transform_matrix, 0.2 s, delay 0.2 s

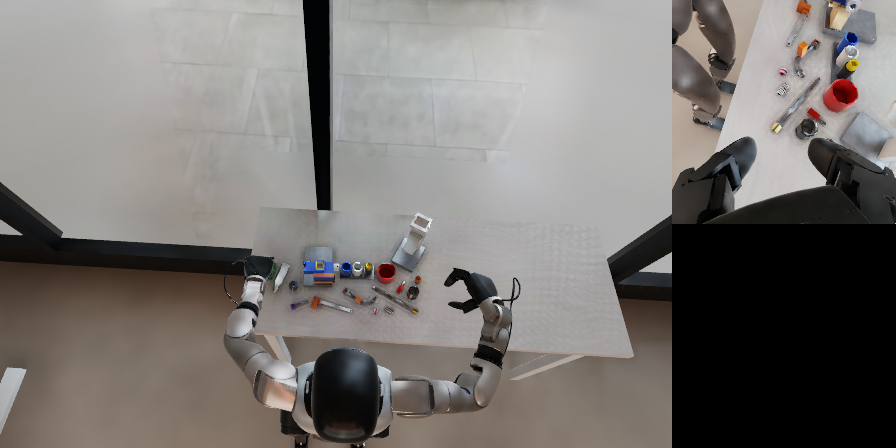R 289 -282 190, 0 64 -77, 97 19 16, 41, tips -13 58 129, -14 108 127, -47 42 59. L 362 263 31, 2 4 -100, 98 -19 2, 47, tips 9 56 126, 10 111 133, 45 42 56. Camera -99 14 1254, 48 3 -88, 6 -100 1
right matrix: -0.248 0.969 0.000 0.289 0.746 0.191 0.638 -0.282 0.618 0.158 -0.770 0.190; gripper: 0.041; thumb: -0.013 0.058 0.129; index: -0.014 0.108 0.127; middle: -0.047 0.042 0.059
left matrix: 0.194 0.981 0.025 0.362 0.980 -0.195 0.040 0.263 0.045 0.017 -0.999 0.031; gripper: 0.047; thumb: 0.009 0.056 0.126; index: 0.010 0.111 0.133; middle: 0.045 0.042 0.056

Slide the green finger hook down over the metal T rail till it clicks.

right matrix: -0.249 0.968 -0.001 0.289 0.746 0.193 0.637 -0.282 0.617 0.158 -0.771 0.190; gripper: 0.039; thumb: -0.013 0.057 0.129; index: -0.015 0.108 0.127
left matrix: 0.201 0.979 0.023 0.361 0.979 -0.201 0.042 0.263 0.046 0.014 -0.999 0.024; gripper: 0.009; thumb: 0.008 0.060 0.125; index: 0.010 0.108 0.133
